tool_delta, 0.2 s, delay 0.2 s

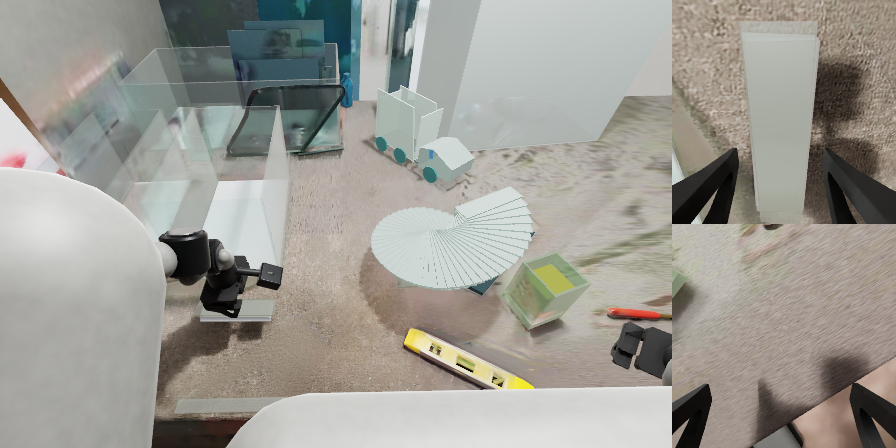R 495 552 211, 22 91 35, 85 0 -53, 89. L -220 602 366, 1 100 1, 0 1 -100, 55. Base. Camera 650, -1 71 70, 100 2 0

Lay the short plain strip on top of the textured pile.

R500500500 L502530449499500501502
